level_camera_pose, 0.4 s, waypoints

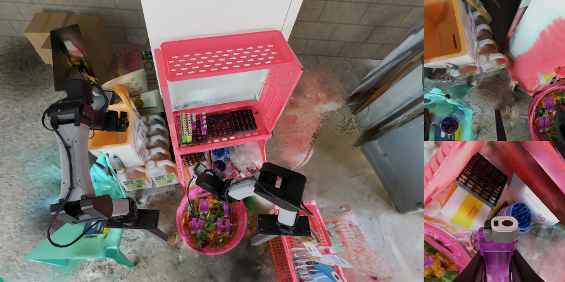R -11 978 375, -26 67 70, 59 -46 66, 21. L -348 678 447, 4 88 47, 100 -1 -6, 98. Camera 981, 0 88 48, 100 0 0
R497745344474567570559454566021 L413669362504588547600499494098

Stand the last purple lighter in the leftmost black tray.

R493720360475546585596501527015
